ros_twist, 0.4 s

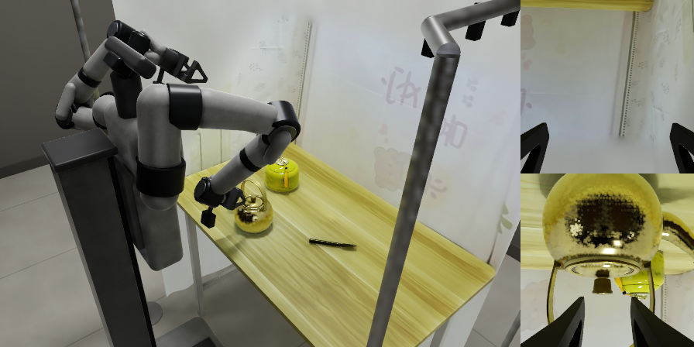R 281 42 131, 73 13 -67, -17 99 0, 32. L 280 258 467, 79 0 -61, -3 100 -3, 89. Camera -281 -845 945, 48 67 -56, 81 -59 0

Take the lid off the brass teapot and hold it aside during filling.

right_twist: {linear: {x: 0.085, y: 0.008, z: -0.035}, angular: {x: 0.00, y: 0.00, z: 0.04}}
right_gripper: {position: 0.031}
left_twist: {linear: {x: 0.000, y: 0.000, z: 0.000}, angular: {x: 0.00, y: 0.00, z: 0.00}}
left_gripper: {position: 0.089}
